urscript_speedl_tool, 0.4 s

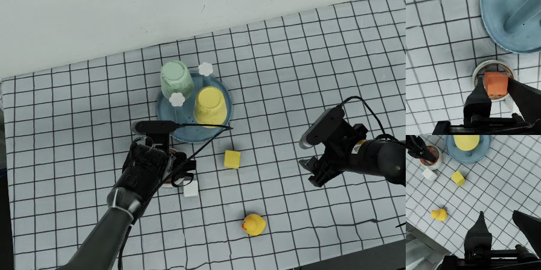R 207 666 160, -29 92 26, 69 1 73, 58. L -103 751 153, 1 98 19, 100 -1 0, 48. Camera 778, -3 96 28, 100 3 0

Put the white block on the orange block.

speedl(in_tool([0.000, 0.000, 0.000, 0.00, 0.00, 0.00]), a=5) # right
rq_move(110) # right
speedl(in_tool([-0.030, 0.043, -0.119, 0.00, -0.01, -0.04]), a=5) # left
rq_move(116) # left
